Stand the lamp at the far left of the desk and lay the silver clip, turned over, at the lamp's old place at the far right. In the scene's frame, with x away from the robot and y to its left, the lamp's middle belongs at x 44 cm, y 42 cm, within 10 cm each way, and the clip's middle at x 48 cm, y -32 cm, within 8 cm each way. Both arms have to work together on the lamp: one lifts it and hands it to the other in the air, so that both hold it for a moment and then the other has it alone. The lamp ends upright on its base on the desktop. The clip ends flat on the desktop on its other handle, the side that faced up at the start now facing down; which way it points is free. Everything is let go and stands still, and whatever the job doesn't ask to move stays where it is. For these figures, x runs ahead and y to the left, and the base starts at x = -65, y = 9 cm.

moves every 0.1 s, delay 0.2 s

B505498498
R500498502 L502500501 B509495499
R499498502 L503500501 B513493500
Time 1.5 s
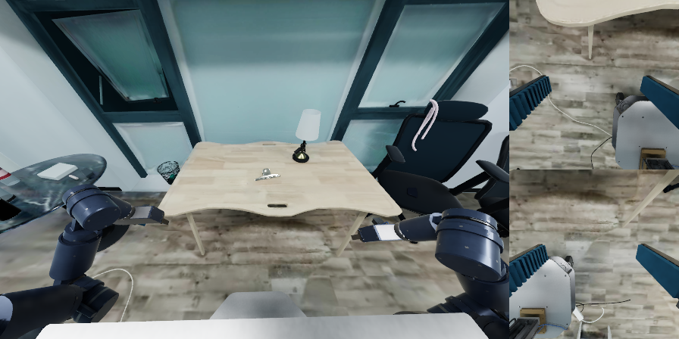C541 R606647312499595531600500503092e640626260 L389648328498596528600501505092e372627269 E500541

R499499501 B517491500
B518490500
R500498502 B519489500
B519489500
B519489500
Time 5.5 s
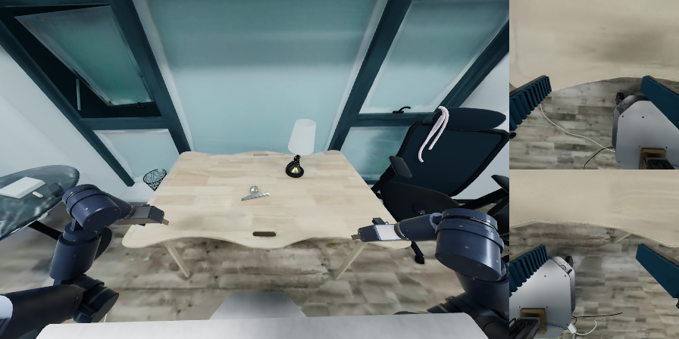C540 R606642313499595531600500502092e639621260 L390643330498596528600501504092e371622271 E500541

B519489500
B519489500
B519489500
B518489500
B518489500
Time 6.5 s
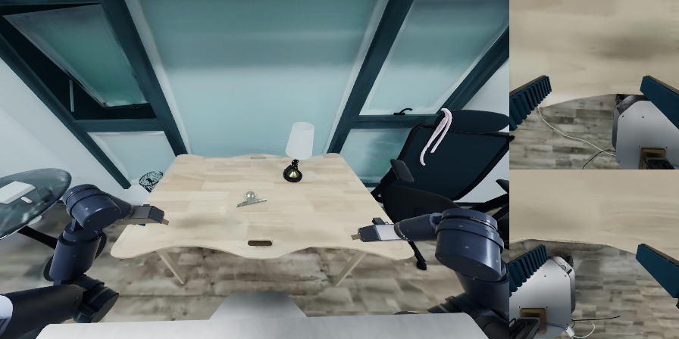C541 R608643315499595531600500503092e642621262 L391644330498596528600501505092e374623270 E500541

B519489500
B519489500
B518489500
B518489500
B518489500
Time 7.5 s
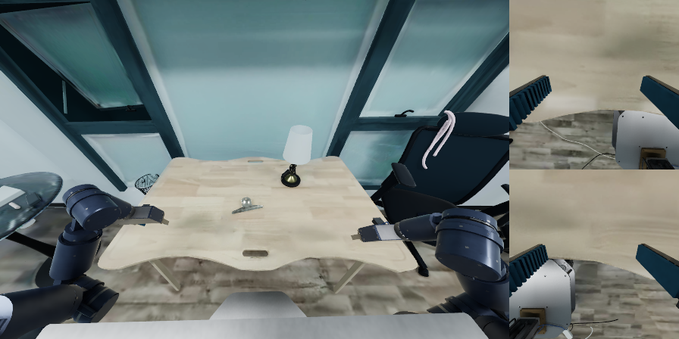C541 R606643312499595531600500503092e640622260 L390644328498596528600501505092e372623268 E500541

B518489500
B518489500
B518489500
B519489500
B519489500
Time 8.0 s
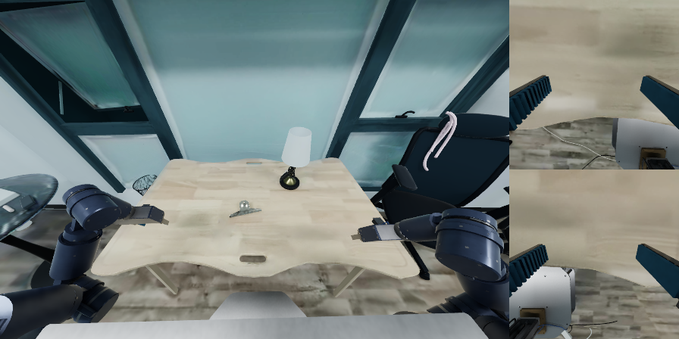C542 R606645309499595531600500502092e639624256 L389646327498596528600501504092e371625267 E500541

B519489500
B519489500
B518489500
B518489500
B518489500
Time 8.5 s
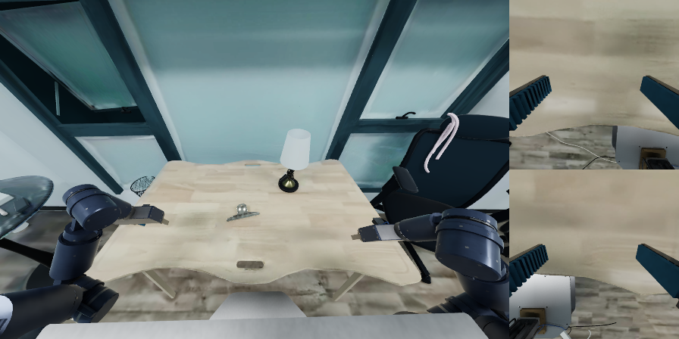C541 R609642315499595531600500503092e643621262 L393644330498596528600501505092e375622270 E500541

B519489500
B519489500
B519489500
B519489500
B518489500
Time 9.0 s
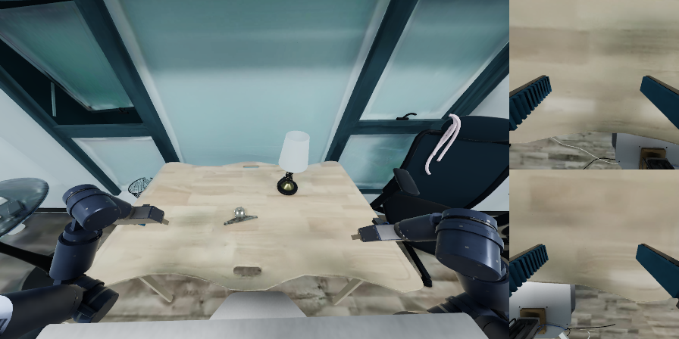C542 R607644312499595531600500502092e640623259 L390645330498596528600501504092e372624271 E500541

B518489500
B518489500
B519489500
B519489500
B519489500
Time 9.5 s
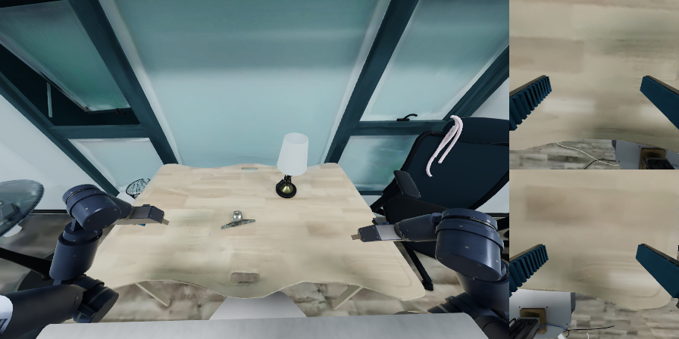C542 R606647310499595531600500503092e639626258 L389648327498596528600501505092e372627268 E500541

B519489500
B518489500
B518490500
B518490500
B518490500
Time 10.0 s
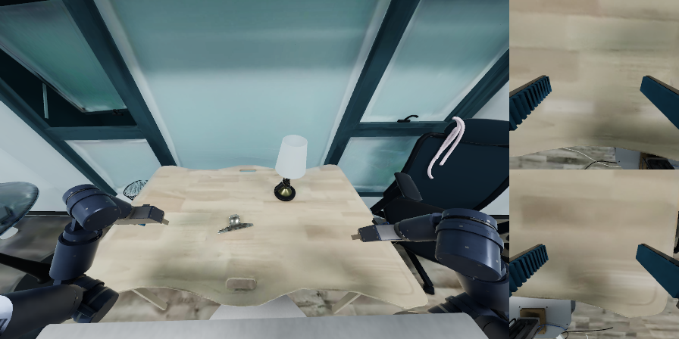C541 R607643313499595531600500503092e641622260 L391645328498596528600501505092e373623269 E500541

B519489500
B519489500
B519489500
B519489500
B519489500
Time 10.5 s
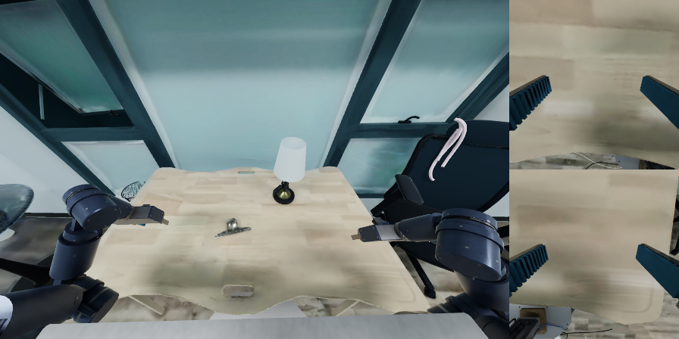C541 R607645313499595531600500502092e640624260 L390646331498596528600501504092e372625271 E500541

B518489500
B518489500
B518489500
B518489500
B519489500
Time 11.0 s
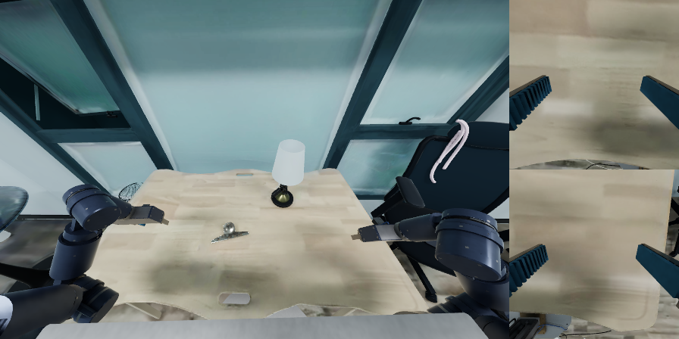C541 R608645315499595531600500504092e642624262 L391646329498596528600501506092e374625269 E500541

B519489500
B519489500
B519489500
B519489500
B518489500
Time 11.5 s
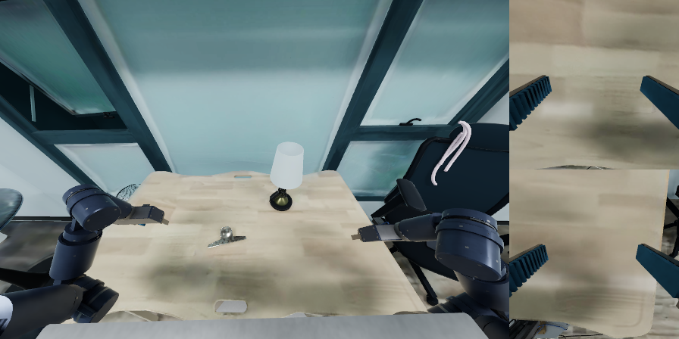C541 R608638316499595531600500504092e643617263 L392639329498596528600501506092e375618269 E500541

B518489500
B514492500
B510494500
B506496500
hold
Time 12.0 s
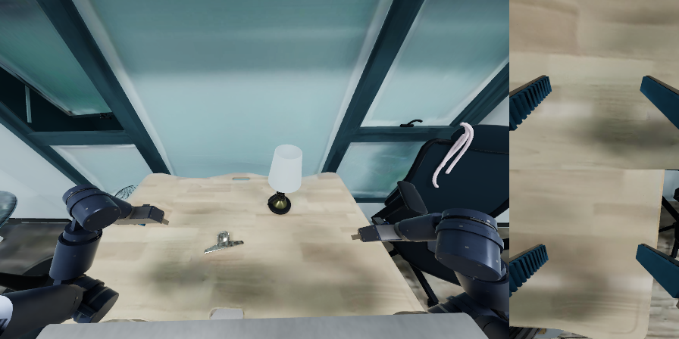C541 R608644314499595531600500503092e641623261 L391645329498596528600501505092e374624269 E500541

hold
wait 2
R496502504502499501500
R492503509505498501500
R482506520510496503500
R474508529514494505500e506503475
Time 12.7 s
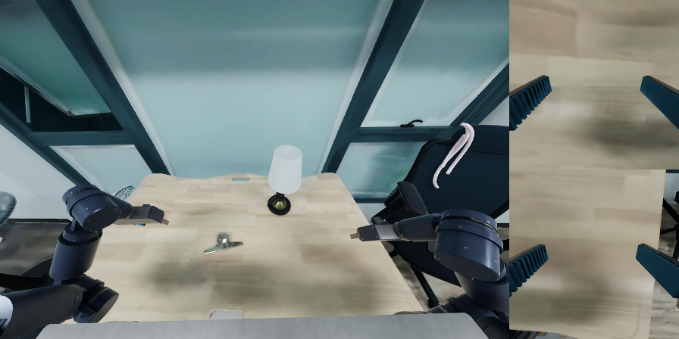C541 R606644315498594533600501504092e641623259 L391645328498596528600501505092e374624269 E500541

R467509534518492506500e504505468
R462509538520491506500
R460507537521491507500
R459505536522491507500
R458503533522491507500
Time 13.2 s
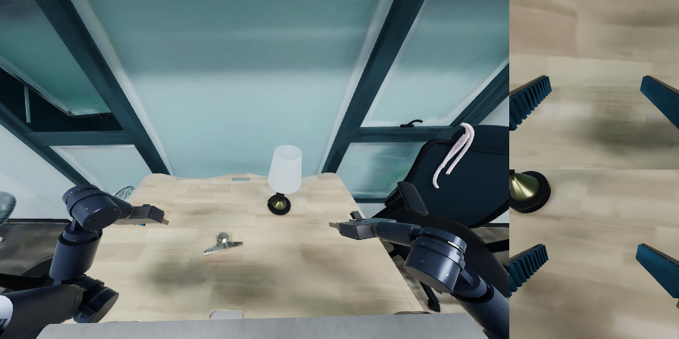C541 R587647334480575562597509521092e641626243 L391645328498596528600501505092e374624269 E500541

R456501532522490507500
R455500530523490507500
R455498527523490508500
R456496523523489508500e476510492
R457495521524490508500e468512498
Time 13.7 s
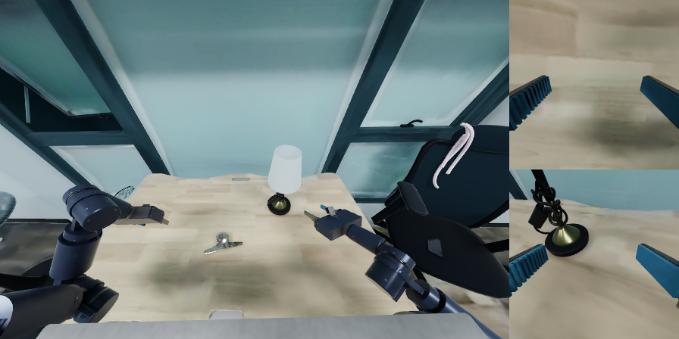C541 R563648350457540581590509543092e632631231 L391645328498596528600501505092e374624269 E500541

R462494516521491507500
R464495512519491505500
R476495509513494504500
R485497504508497504500
R494498502504499502500
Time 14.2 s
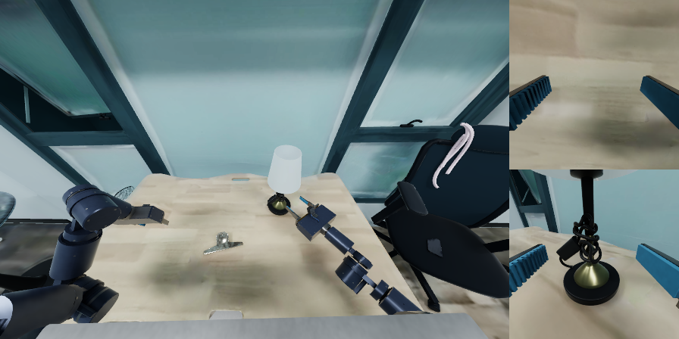C541 R544646358441504581581501559092e617636230 L391645328498596528600501505092e374624269 E500541

R498499501
hold
hold
hold
R497503503498500498482
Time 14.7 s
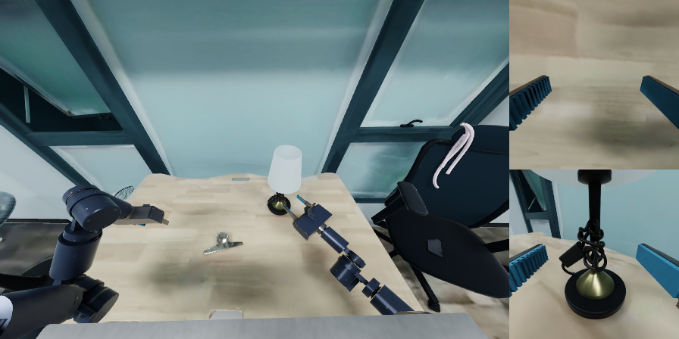C541 R543646359441501581581500559092e613637232 L391645328498596528600501505092e374624269 E500541

R495506507496500497482
R490510516494500496494
R485514522492500495500
R484513523494500496500
R484510525497500497500
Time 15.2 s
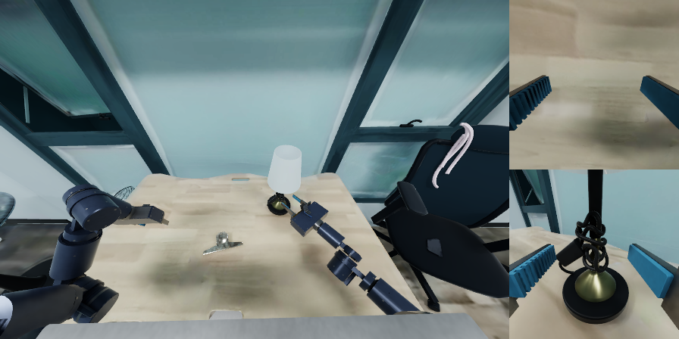C541 R539649363441509580581500559075e613637237 L391645328498596528600501505092e374624269 E500541

R486506521
R489503515
R493501510
R496500506
R498500503500500500460
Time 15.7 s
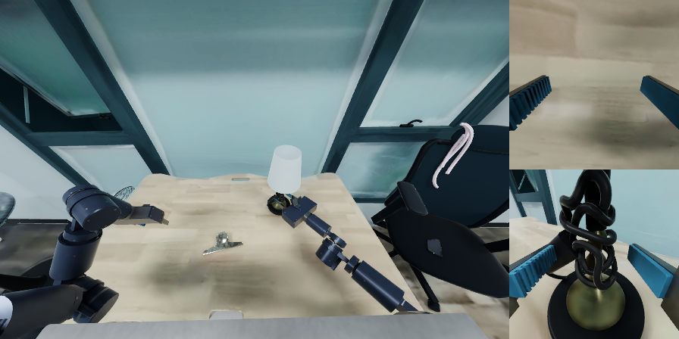C541 R532654374441515579580500559074e608636248 L391645328498596528600501505092e374624269 E500541

R499500501500500500460
R500500500500500500460
R500500500500500500461
R500500500500500500475
R500500500500500500475
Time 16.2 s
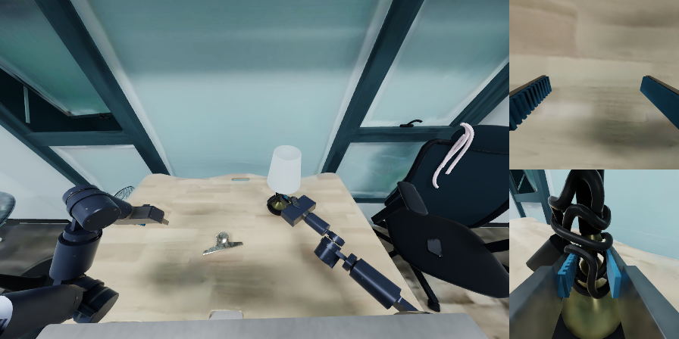C541 R532654375442515580581500559025e608636250 L391645328498596528600501505092e374624269 E500541

R500500500500500500475
R500495500
R500491500
R500483500
R500475500
R500480500
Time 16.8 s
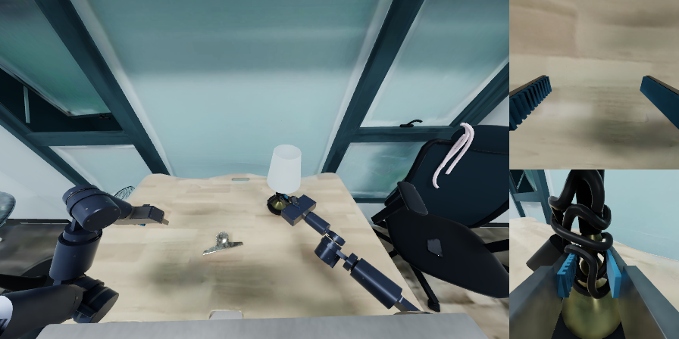C541 R532651375442516580581500559025e609636250 L391645328498596528600501505092e374624269 E500541

R500487501
R500493501
R500497500
hold
hold
